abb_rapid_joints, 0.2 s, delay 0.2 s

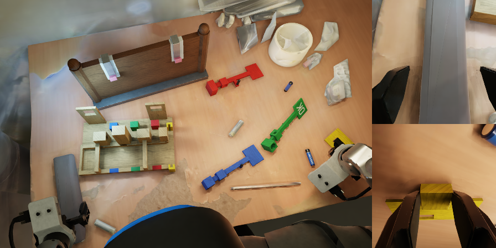R joints 37 -74 -7 1 -40 -12 38, 81 -422 8, 9 -32 -94, 97 26 0, 29. L joints 10 50 11 -34 -62 56 22, 230 219 23, 65 -8 -76, -12 -99 0, 73. Camera 90 -14 687, 32 -14 -94, -40 -92 0
T_ROB_R: MoveAbsJ [37.3,-73.9,-7.0,1.4,-40.1,-12.1,38.1], vmax, fine, tool0;
T_ROB_R: g_MoveTo 28.6;
T_ROB_L: MoveAbsJ [9.6,49.6,10.8,-34.2,-61.9,56.3,21.7], vmax, fine, tool0;
T_ROB_L: g_MoveTo 72.6;

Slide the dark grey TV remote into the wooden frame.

T_ROB_R: g_MoveTo 0.0;
T_ROB_L: MoveAbsJ [7.8,48.8,7.3,-30.8,-58.2,53.8,19.9], vmax, fine, tool0;
